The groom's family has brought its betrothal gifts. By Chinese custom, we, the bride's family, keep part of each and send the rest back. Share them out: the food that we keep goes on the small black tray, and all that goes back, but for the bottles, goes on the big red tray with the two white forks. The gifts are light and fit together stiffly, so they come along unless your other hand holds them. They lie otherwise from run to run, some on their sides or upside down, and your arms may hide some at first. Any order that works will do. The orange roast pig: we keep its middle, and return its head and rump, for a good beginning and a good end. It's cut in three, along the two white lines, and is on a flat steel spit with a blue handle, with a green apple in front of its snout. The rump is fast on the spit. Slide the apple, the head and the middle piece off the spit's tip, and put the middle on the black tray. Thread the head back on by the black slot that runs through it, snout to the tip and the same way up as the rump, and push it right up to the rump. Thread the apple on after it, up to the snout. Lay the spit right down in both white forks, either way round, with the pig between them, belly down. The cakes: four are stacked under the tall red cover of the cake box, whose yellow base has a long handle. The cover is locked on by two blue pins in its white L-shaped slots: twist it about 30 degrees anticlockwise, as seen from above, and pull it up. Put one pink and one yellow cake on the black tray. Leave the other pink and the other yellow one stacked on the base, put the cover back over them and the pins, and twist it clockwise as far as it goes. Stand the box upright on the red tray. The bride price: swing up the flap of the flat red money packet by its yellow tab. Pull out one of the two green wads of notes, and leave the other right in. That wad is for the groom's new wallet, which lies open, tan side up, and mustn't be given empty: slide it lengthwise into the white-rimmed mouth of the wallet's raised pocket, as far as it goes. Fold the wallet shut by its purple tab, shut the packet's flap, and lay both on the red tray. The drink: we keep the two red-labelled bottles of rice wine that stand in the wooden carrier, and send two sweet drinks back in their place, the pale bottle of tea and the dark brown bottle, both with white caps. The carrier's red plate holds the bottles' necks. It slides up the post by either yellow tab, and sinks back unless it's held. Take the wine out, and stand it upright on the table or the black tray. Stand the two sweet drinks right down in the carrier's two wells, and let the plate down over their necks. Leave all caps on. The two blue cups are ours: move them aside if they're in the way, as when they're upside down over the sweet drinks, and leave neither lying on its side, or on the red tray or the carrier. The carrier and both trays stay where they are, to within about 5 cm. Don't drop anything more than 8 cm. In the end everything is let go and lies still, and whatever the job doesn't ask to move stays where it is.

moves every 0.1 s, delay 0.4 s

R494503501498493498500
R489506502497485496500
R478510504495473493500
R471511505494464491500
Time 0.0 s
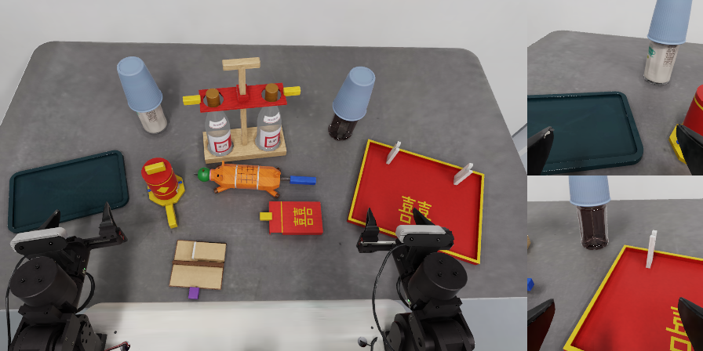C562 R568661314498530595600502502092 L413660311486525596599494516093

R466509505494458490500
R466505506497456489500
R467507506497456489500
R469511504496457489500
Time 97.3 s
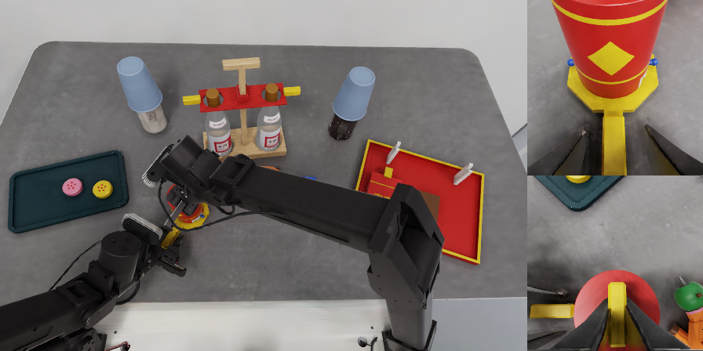C562 R458664322451583528548499588012 L452687306536566566588499453043

R504492500500503500490 L483488473495499504500
R508482499500506500490 L483487474495499504500
R528475498500519501490 L487494483496499503500
R542469500502531503490 L492502491497499503500
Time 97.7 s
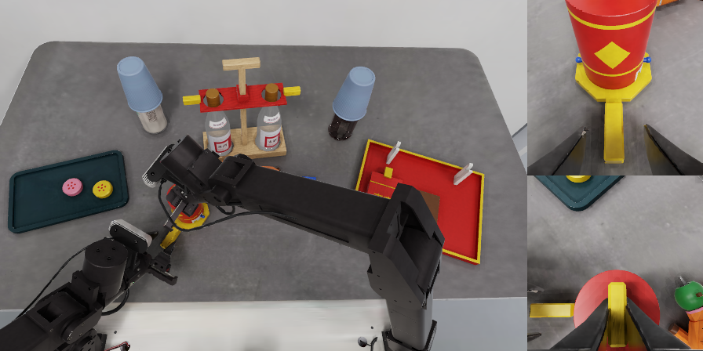C562 R458664322451583528548499588012 L449679300537564568588499453043

R552469503504538505490 L496503497
R555475504504540505490 L497500500
R558481503504541504490 L497500501
R560483502504541504490 L498500500
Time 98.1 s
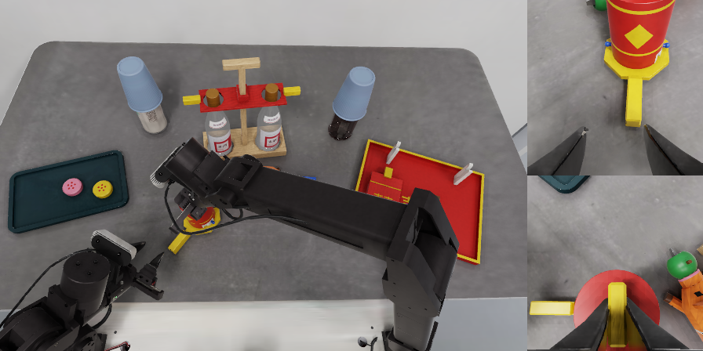C562 R469660319462586533563499577012 L445675294535567565588499453043

R560484502505541504490
R561485502505542504490
R563486502505542504490
R565487502505542503490
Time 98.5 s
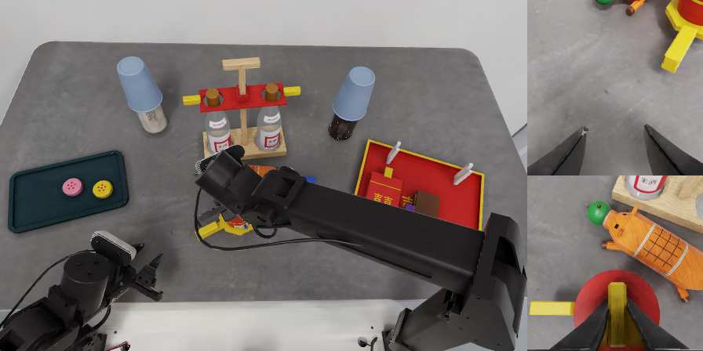C562 R492656318483586549592496539012 L445676294535568565588500453043

R566489501505541502490
R566490500506541501490
R566490499506541501490
R566491499506541500490
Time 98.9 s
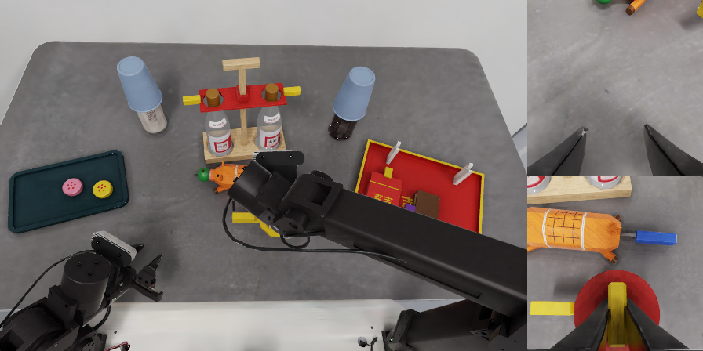C562 R516653316509585551599496490012 L445676294534568565588500453043

R567492499506540499490
R567492498505539499490
R567492497505539498490
R566494496505539498490
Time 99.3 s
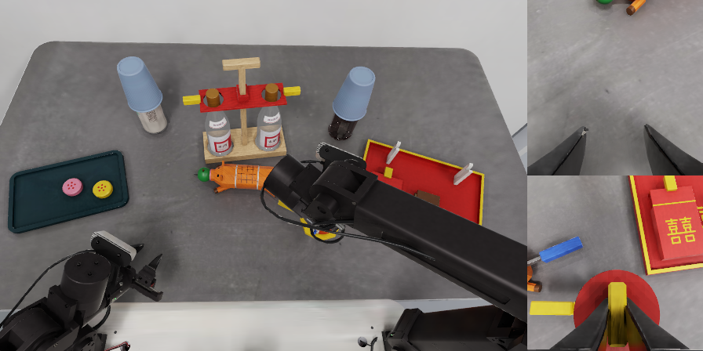C562 R540652315533585541582496442012 L445676294534568565588500453043

R566495495504538498490
R565496495504537498490
R564496495504537498490
R564497496504537498490
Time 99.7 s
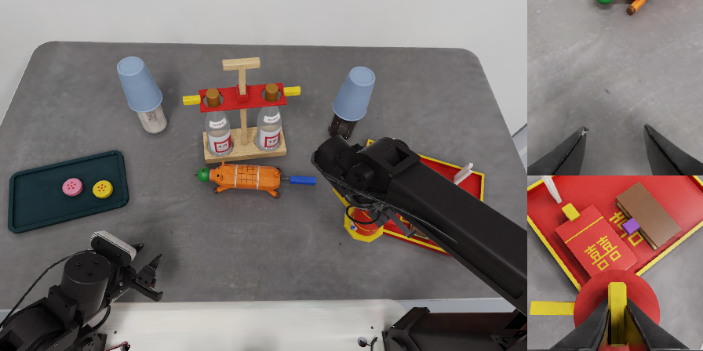C562 R565651313551584520543496410012 L445676294534568565589500453043

R564498496503535498490
R563498496502533497490
R556500497502520497490
R550501498502507497490
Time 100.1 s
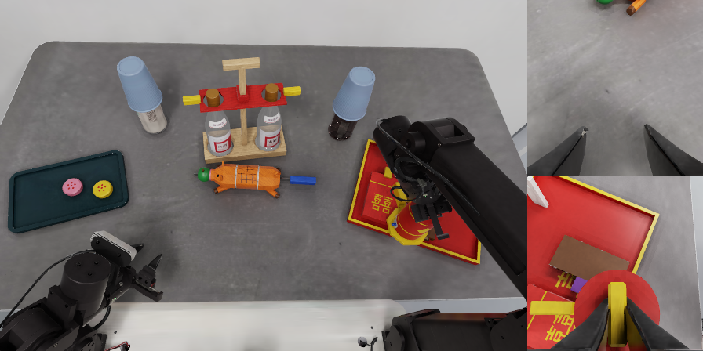C562 R589652310555583494494496400012 L445676294534568565589500453043

R536501500502499497490
R526502502502498497490
R514499503501498497490
R508497503501499497490
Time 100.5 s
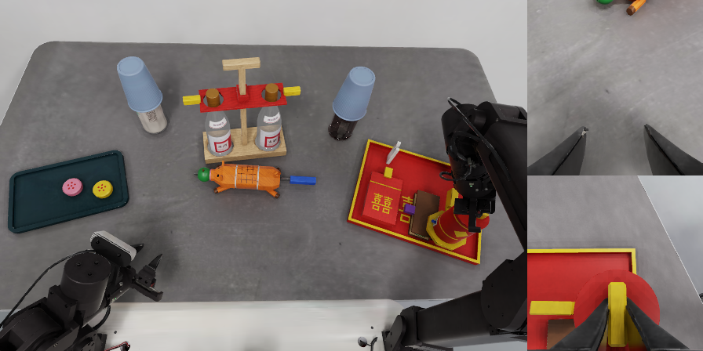C562 R610653308550583477463497407012 L445676294534568565589500453043

R505496503501499497490
R505495503501499497490
R505495503501499497490
R505495503502499497490
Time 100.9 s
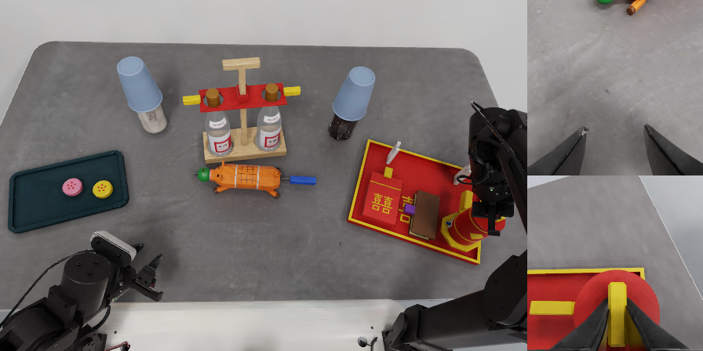C562 R615655308550584478465497407012 L445676294534568565589500453043

R504496502502500497490
R504496501501500497490
R503497500
R502498500
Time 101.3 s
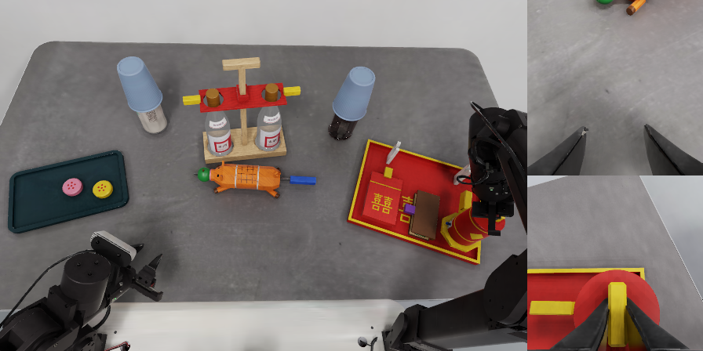C562 R615655308550584478465497406012 L445676294534568565589500453043

hold
hold
hold
R500507500
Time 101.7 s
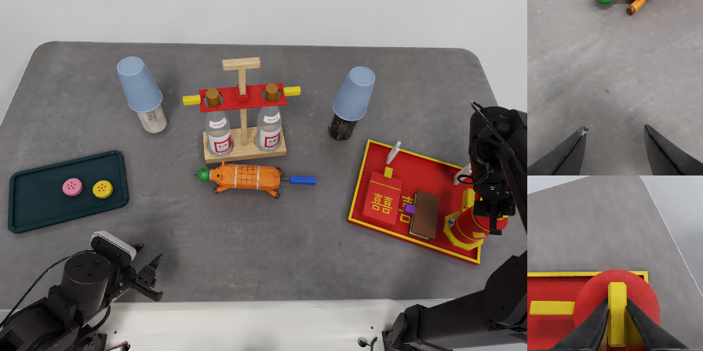C562 R616654308552583479465498406012 L445676294534568565589500453043

R500515500501499500490
R500521500501498501490
R499522501501497501490
R499517502
R498512502
R498507501
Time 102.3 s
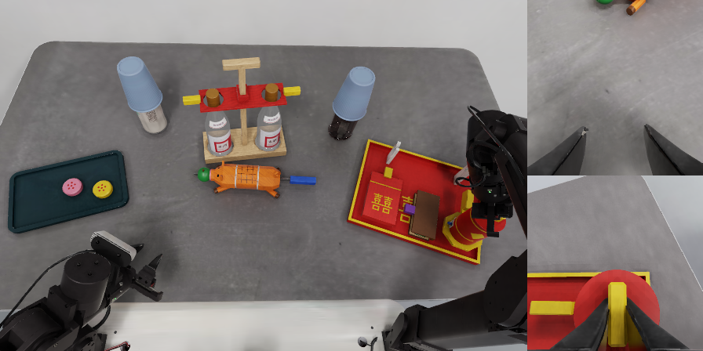C562 R616658308553582480466499406012 L445676294534568565589500453043

R498505500
R497504500499499502531
R497504500499499502531
R497503500500499502524
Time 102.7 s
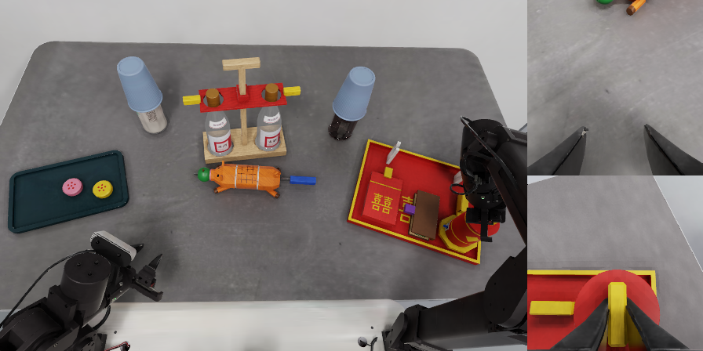C562 R617662308554582482467500405012 L445676294534568565589500453043

R496503500500499502506
R488491503
R480479506499499503500
R472480508496488509500
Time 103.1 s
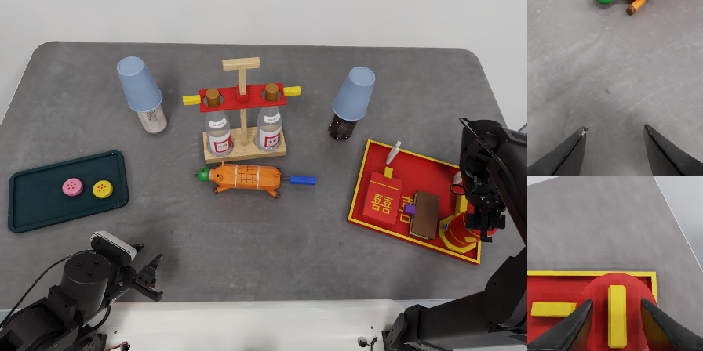C562 R617662308554582482468500405041 L445676294534568565589500453043

R468489507492477516500
R465500509489468521500
R464505511489464522500
R462509512490461521500
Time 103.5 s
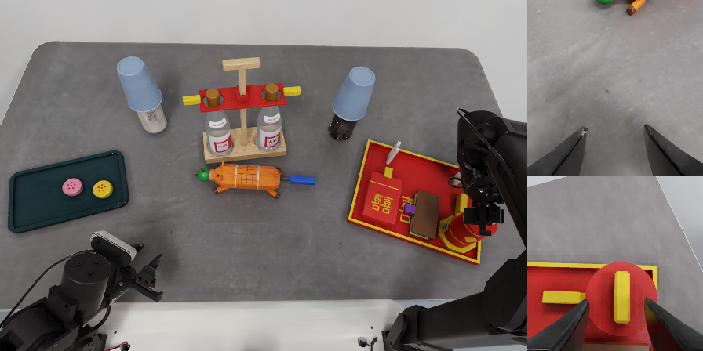C562 R612655311554583485473500404042 L445676294534568565589500453043

R462509513492459521500
R463509513494458520500
R463509514496458519500
R462509515499458518500
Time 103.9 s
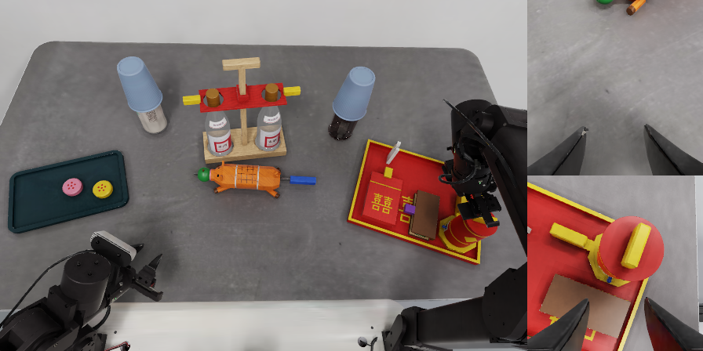C562 R600656315537592492516485403042 L445676294534568565589500453043

R462510514500457518500
R462510514501456517500
R463510514503456517500
R462511514505456516500
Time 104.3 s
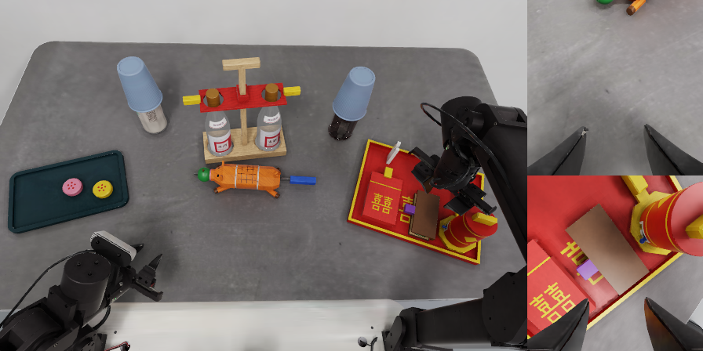C562 R587658319518598500565488425042 L445676294534568565589500453043

R462511514506456516500
R461511515508456516500
R461511515510456516500
R461510514512456516500
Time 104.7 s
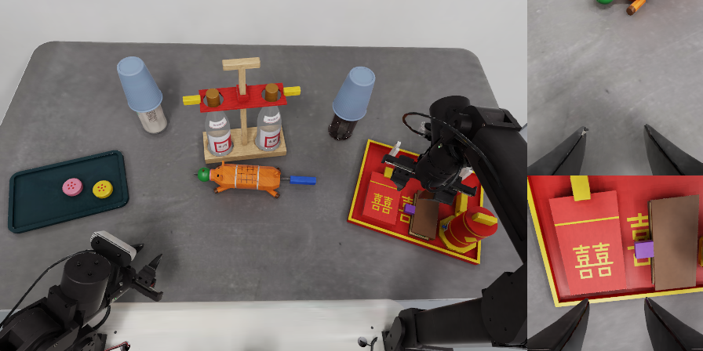C562 R575662323497600506595504468042 L445676294534568565589500453043

R461509514514456516500
R461510514516457516500
R461510514517458516500
R461509514519458516500
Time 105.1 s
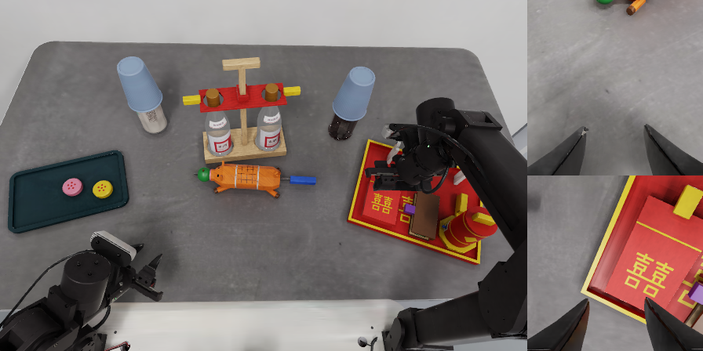C562 R563665328477597508595521521042 L445676294534568565589500453043

R460509513521459517500
R460509512523460517500
R461508512524461517500
R462508512524463517500
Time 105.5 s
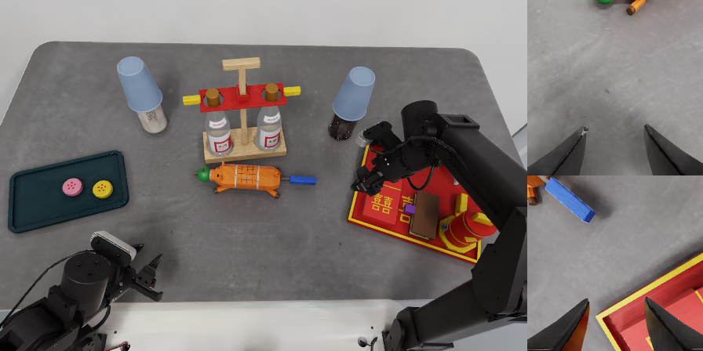C562 R552670332457590508568526569042 L445676294534568565589500453043

R462509511523466517500
R466508511515478513500
R470507510508490509500
R478505506503497506500
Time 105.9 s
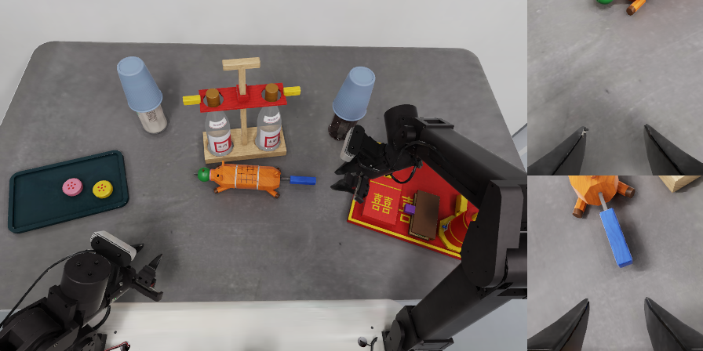C562 R540675336439579506524512596042 L445676294534568565589500453043

R485504503500499505500
R491502499498499505500
R493500498498499505500
R493498498499499505500
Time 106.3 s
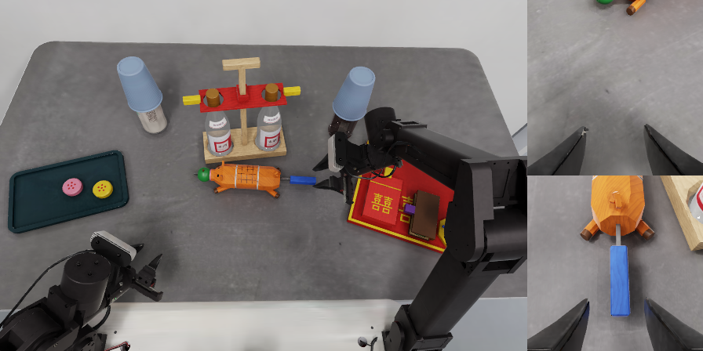C562 R531678340433574505505498600042 L445676294534568565589500453043

R493497498499499505500
R493497498499499505500
R494497498499499505500
R495498499499500503500
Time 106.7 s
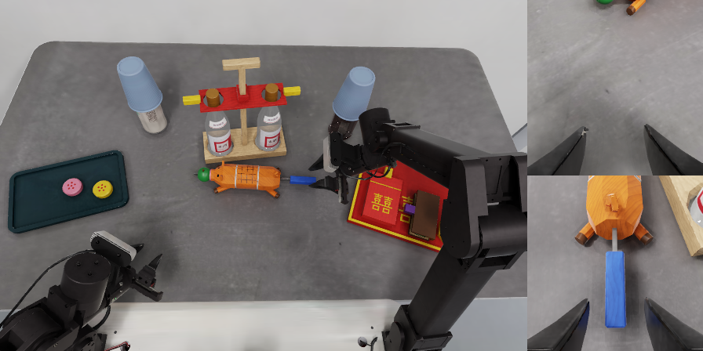C562 R530680340433574504505499600042 L445676294534568565589500453043

R497499499
hold
hold
hold
hold
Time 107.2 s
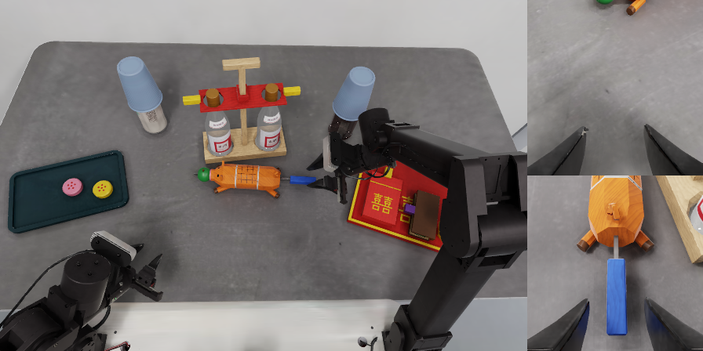C562 R528679340430571503505500600042 L445676294534568565589500453043

R495505500
R490511501
R486514502
R486515502
R490511503
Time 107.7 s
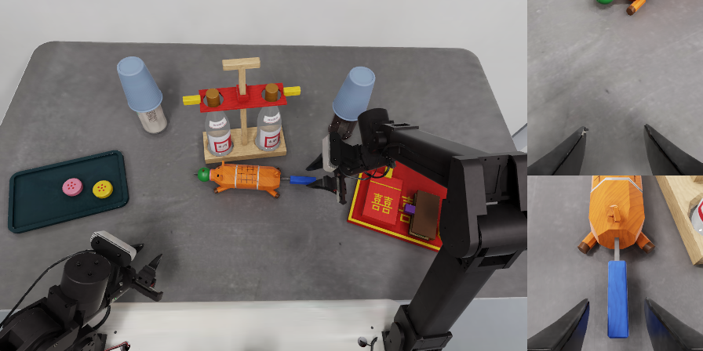C562 R528679340430571503505500600042 L445676294534568565589500453043

R495509503
R499505502501501499460
R501503501500500499460
R501502501500500499472
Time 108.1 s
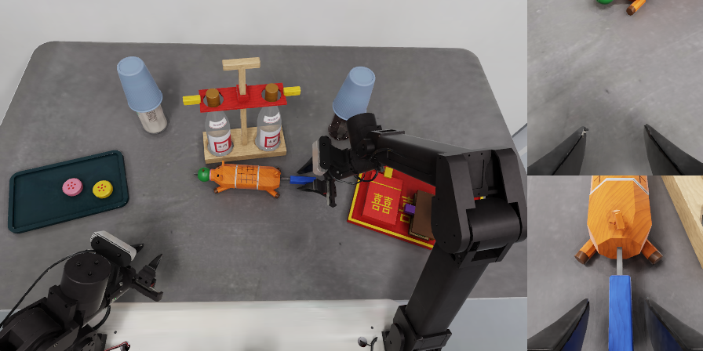C562 R522684340429570503504501600042 L445676294534568565589500453043

R501501501500500499485
R501502501500500499485
R501502501500500499485
R504502495 L504494507500508500500
